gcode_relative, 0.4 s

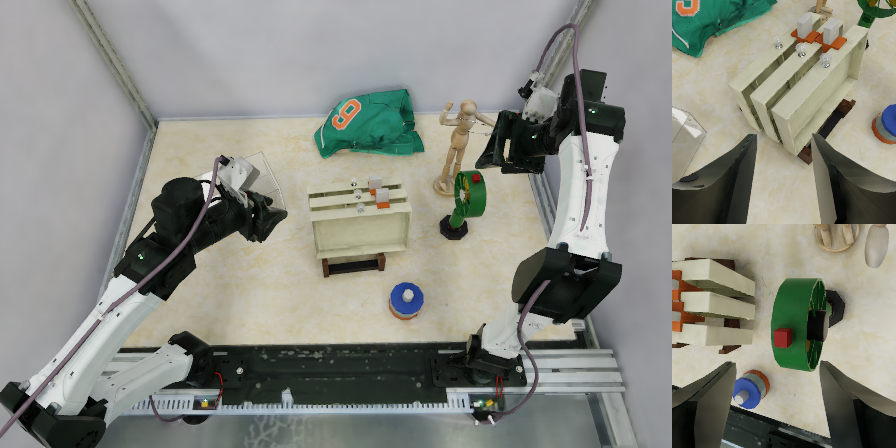R 355 -327 280, 53 36 -77, 7 -92 -38, 62. L 250 112 301, 67 -69 -27, -70 -71 8, 39. Camera -165 -23 952, 50 2 -87, 0 -100 -3

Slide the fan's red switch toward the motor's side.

T1 G91 G1 X2.3 Y1.9 Z-6.8 A-0.1 B-0.3 C0.0 S62.2
T2 G91 G1 X0.0 Y0.0 Z0.0 A0.0 B0.0 C0.0 S40.5
